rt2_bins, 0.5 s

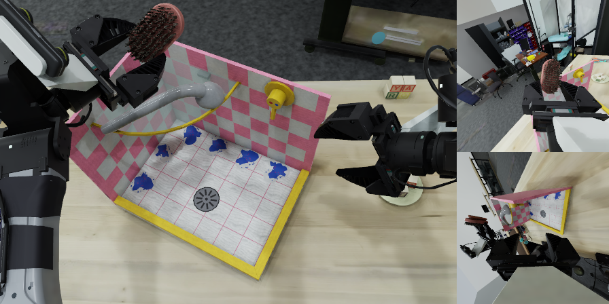R 310 -117 310, 37 69 -62, -36 -51 -78, 82. L 435 193 439, 76 -64 -7, -62 -69 -38, 58. Camera 8 7 843, 49 9 -87, 5 -100 -7

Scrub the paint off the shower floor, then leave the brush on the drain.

0 120 161 161 168 149 125 28 107 108 114 135 104 102 132
